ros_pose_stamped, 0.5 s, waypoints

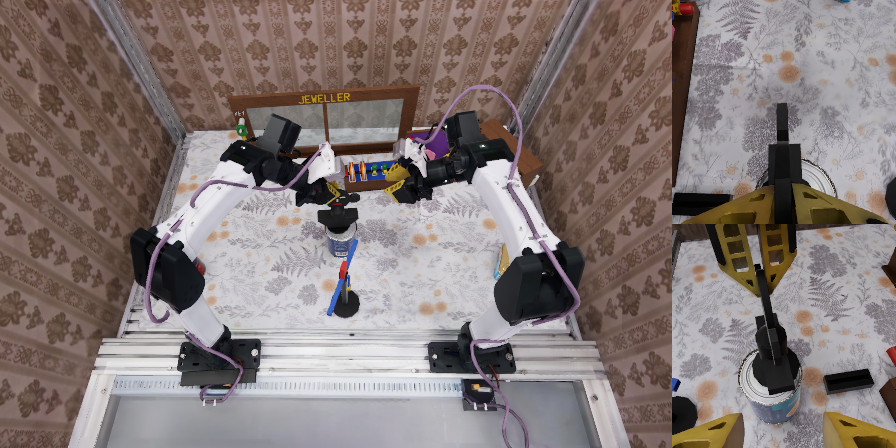R 317 -108 284, 10 86 -49, 99 -12 -1, 33. L 314 17 258, 7 -75 -66, -100 -8 -1, 6. Camera -172 -22 947, 50 4 -86, 2 -100 -4
right_pose: {position: {x: 0.3165, y: -0.1080, z: 0.2839}, orientation: {x: -0.649, y: -0.571, z: -0.373, w: 0.337}}
right_gripper: {position: 0.0331}
left_pose: {position: {x: 0.3144, y: 0.0168, z: 0.2580}, orientation: {x: 0.667, y: -0.619, z: 0.309, w: 0.276}}
left_gripper: {position: 0.0060}

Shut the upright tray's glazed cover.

right_pose: {position: {x: 0.3166, y: -0.1082, z: 0.2839}, orientation: {x: -0.648, y: -0.574, z: -0.374, w: 0.333}}
right_gripper: {position: 0.0338}
left_pose: {position: {x: 0.3087, y: 0.0148, z: 0.2658}, orientation: {x: 0.659, y: -0.621, z: 0.308, w: 0.292}}
left_gripper: {position: 0.0000}
